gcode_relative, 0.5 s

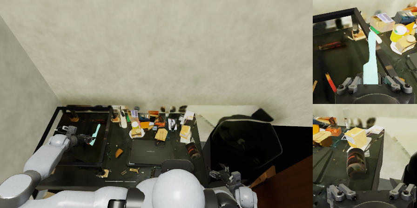R 291 -328 163, 77 22 -60, 25 -97 -3, 90. L 457 509 231, 55 -26 -79, -35 -94 7, 32. Camera -99 58 1276, 64 0 -77, 1 -100 0

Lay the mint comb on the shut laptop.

T2 G91 G1 X-5.3 Y-119.9 Z4.0 A-3.7 B-1.9 C9.1 S16.5
